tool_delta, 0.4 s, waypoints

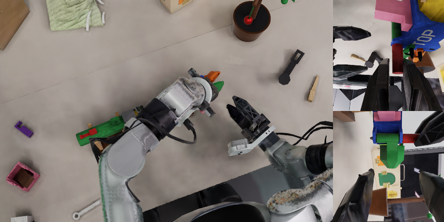R 163 850 281, -65 -1 76, 5 -100 2, 50. L 103 811 300, 44 82 36, -62 -2 79, 12. Camera 940, 0 96 30, 100 0 0

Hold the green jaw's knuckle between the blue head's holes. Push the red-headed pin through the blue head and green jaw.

R501500500501500499500 L502499502500501499513
